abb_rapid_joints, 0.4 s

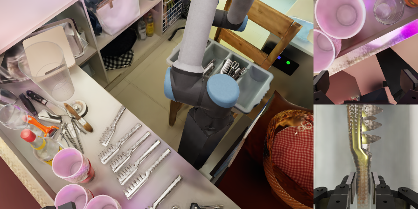R joints -319 -49 117 -142 -84 -159, 315 -840 -124, 0 29 -96, 100 -1 0, 19. L joints -203 -118 116 -88 -91 18, 65 160 318, -1 1 -100, -86 50 1, 85. Camera -89 10 960, 28 -36 -89, -79 -62 0
T_ROB_R: MoveAbsJ [-318.8,-49.2,116.9,-141.6,-83.8,-158.7], vmax, fine, tool0;
T_ROB_R: g_MoveTo 18.7;
T_ROB_L: MoveAbsJ [-203.1,-117.6,116.4,-88.5,-90.5,17.9], vmax, fine, tool0;
T_ROB_L: g_MoveTo 84.9;

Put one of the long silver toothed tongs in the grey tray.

T_ROB_R: MoveAbsJ [-315.7,-45.1,124.9,-165.5,-88.1,-154.8], vmax, fine, tool0;
T_ROB_R: g_MoveTo 0.0;
